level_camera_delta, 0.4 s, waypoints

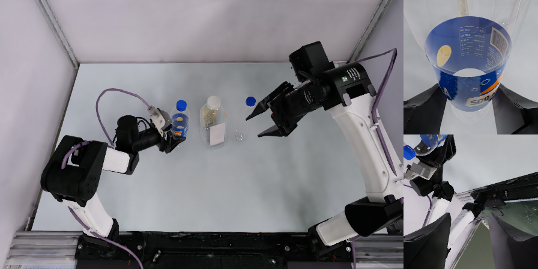R 128 627 408, -47 85 25, 57 51 -65, 48. L -92 864 536, 83 18 52, 52 7 -85, 49. Camera 959, -1 86 52, 100 2 0

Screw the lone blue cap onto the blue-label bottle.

R528508518516514497500 L507488536505511481460
